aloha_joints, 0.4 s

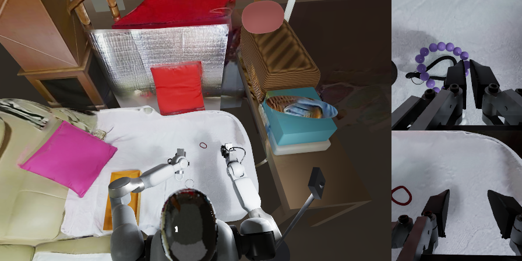R joints -51 69 14 79 27 -23 10, 662 -268 128, 87 0 -50, 0 -100 0, 44. L joints 5 -71 60 -71 -107 25 -50, 588 33 57, 43 -7 -90, -15 -99 1, 9. Camera -90 -20 1433, 57 -3 -82, -10 -99 -3
[0.079, -1.241, 1.045, -1.233, -1.861, 0.440, -0.865, 0.09, -0.890, 1.208, 0.250, 1.377, 0.472, -0.395, 0.181, 0.45]

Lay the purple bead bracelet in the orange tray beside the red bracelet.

[0.074, -0.945, 1.037, -1.523, -1.866, 0.447, -0.856, 0.05, -0.890, 1.208, 0.250, 1.377, 0.472, -0.395, 0.181, 0.45]
